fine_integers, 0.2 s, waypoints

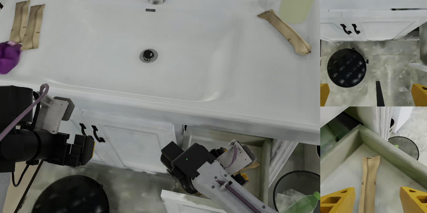R 358 -33 -175, 53 -54 -65, -74 -67 -5, 49. L 267 350 18, 46 -1 -89, -1 -100 0, 94. Camera 57 13 588, 50 22 -84, 23 -97 -12
35767,-3286,-17485,23750,-10969,11213,4882,26727,35026,1772,30456,-192,7425,9400

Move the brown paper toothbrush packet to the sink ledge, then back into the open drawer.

35768,-3125,-16412,23821,-11179,11389,5020,26736,35028,1790,30453,-191,7437,9400
